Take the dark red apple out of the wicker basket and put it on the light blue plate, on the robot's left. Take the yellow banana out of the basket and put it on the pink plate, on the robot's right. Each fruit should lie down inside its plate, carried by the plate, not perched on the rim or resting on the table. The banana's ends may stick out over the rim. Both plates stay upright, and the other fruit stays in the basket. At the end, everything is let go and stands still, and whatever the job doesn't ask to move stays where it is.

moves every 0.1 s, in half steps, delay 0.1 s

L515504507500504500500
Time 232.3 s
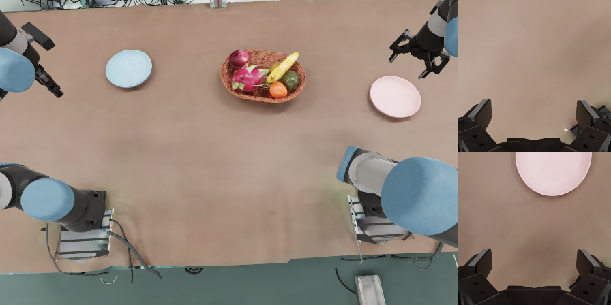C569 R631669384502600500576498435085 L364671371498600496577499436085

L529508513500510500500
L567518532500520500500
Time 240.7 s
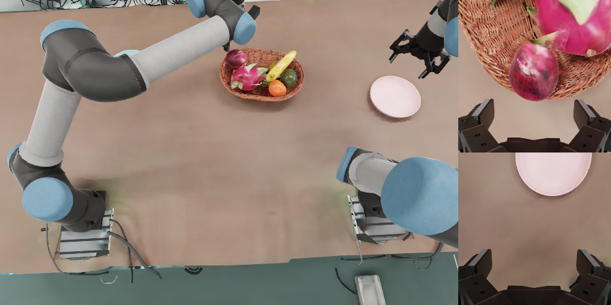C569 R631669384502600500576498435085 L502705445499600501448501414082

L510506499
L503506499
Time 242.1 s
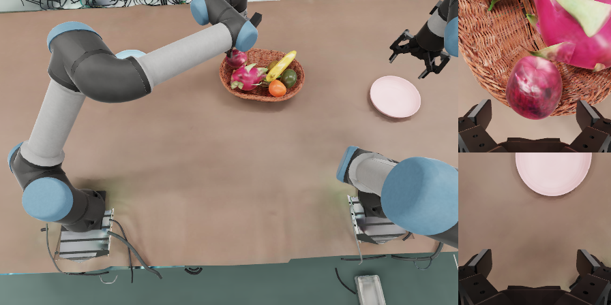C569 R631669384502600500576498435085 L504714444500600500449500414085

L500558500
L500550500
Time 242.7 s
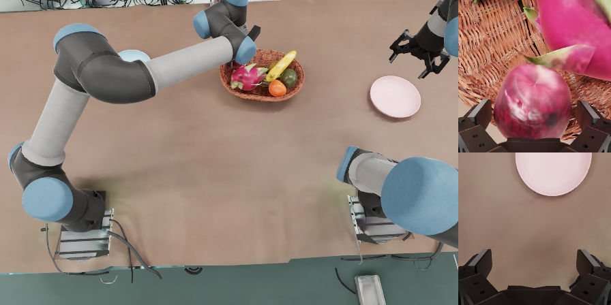C569 R631669384502600500576498435085 L504726444500600500449500414083

L500500500499500502460
L500500500500500500472
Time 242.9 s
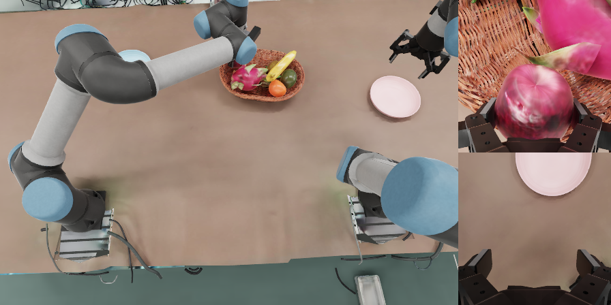C569 R631669384502600500576498435085 L504726444500600499449499414067

L500500500500500500474
L500500500500500500474
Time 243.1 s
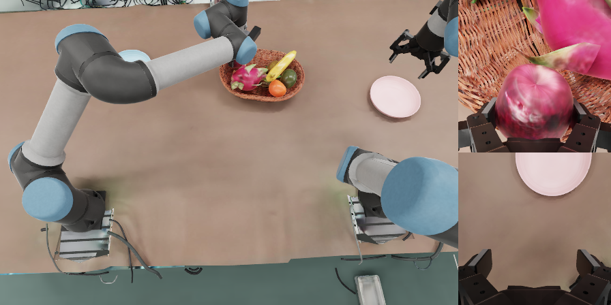C569 R631669384502600500576498435085 L504726443500600499449499414066

L497500501500500500474
hold
L493486503
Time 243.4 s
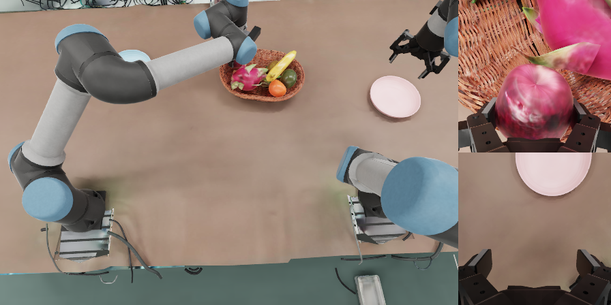C569 R631669384502600500576498435085 L504727443500600499449499414066

L489468507
L488430509502500501490
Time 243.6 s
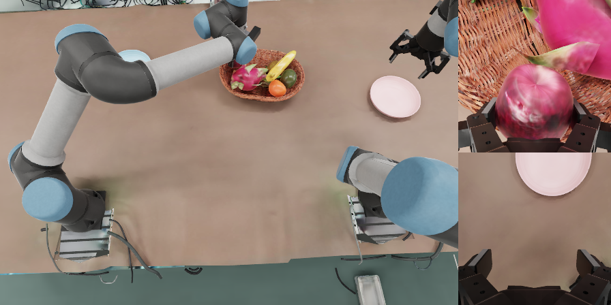C569 R631669384502600500576498435085 L504726444499600499449499414066

L489400510
L456388506508500510490
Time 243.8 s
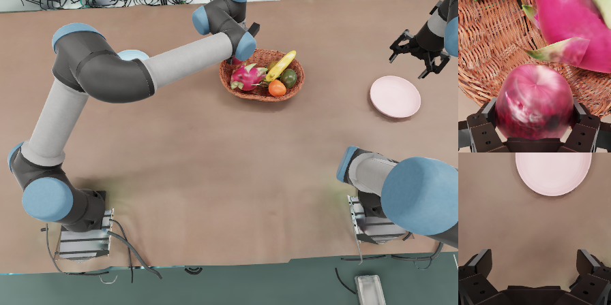C569 R631669384502600500576498435085 L503720444499600499449498414066

L421398505513500517490
L380436503517500522490
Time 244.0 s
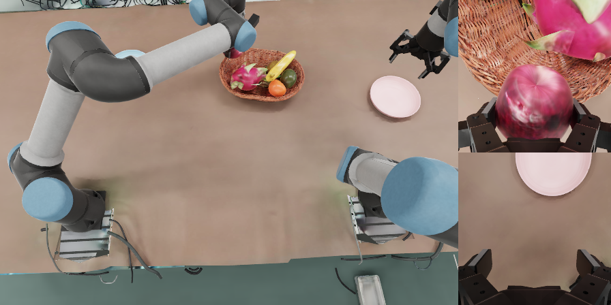C569 R631669384502600500576498435085 L499712445495600501449498414066

L365470501513500520490
L354494501513500517490
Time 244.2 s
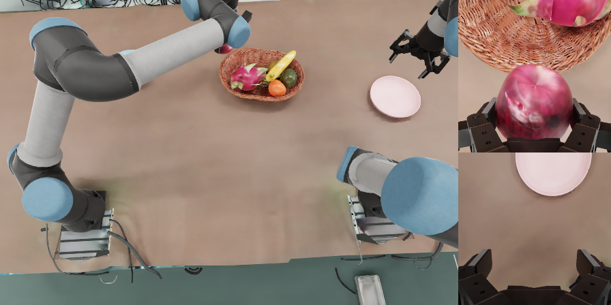C569 R631669384502600500576498435085 L488707445488599506449499414066

L355494502513500517490
L352496502513500517490
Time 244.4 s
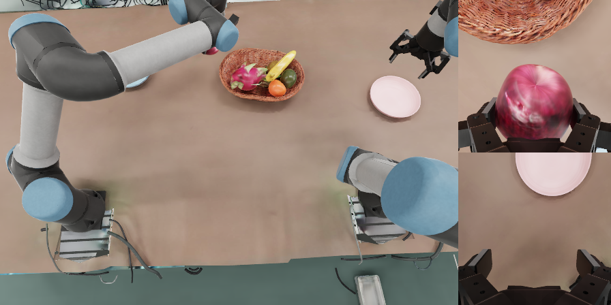C569 R631669384502600500576498435085 L474708445481598509449499414066

L354496501513500517490
L354498501513500517490
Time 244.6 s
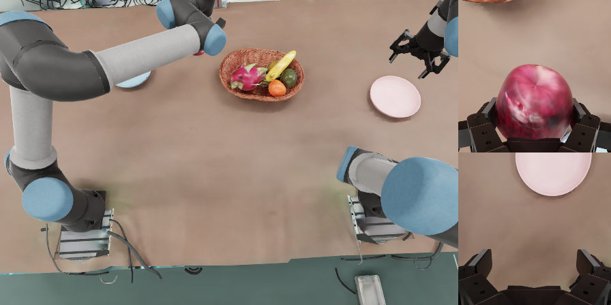C569 R631669384502600500576498435085 L461708445475596513449499414066

L355498502513500517490
L355502502513500517490
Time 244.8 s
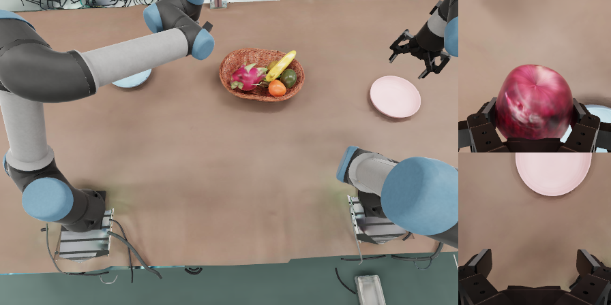C569 R631669384502600500576498435085 L448709444470594516449499414066

L354506501511500516490
L355514502511500516490
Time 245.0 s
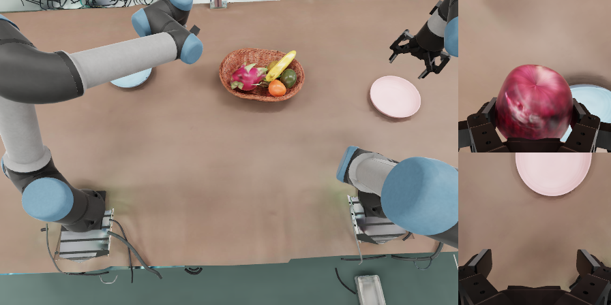C569 R631669384502600500576498435085 L434710445464591520449499414066

L355520502513500517490
L360528502514500518490
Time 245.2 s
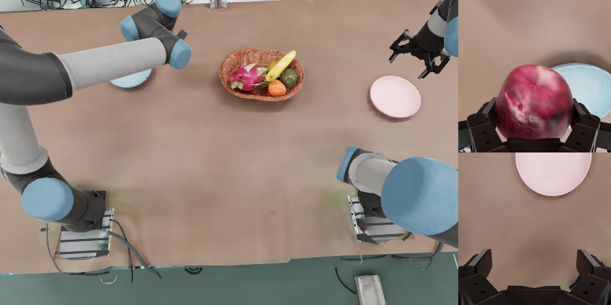C569 R631669384502600500576498435085 L421712445459588522449499414066

L361534501513500520490
L370544501512500519490
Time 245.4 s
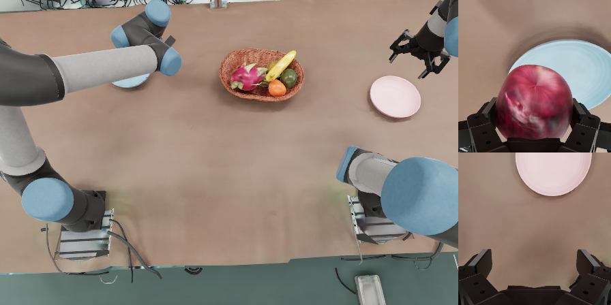C569 R631669384502600500576498435085 L408716445454585526449499414066

L377548501512500519490
L410538501509500512490
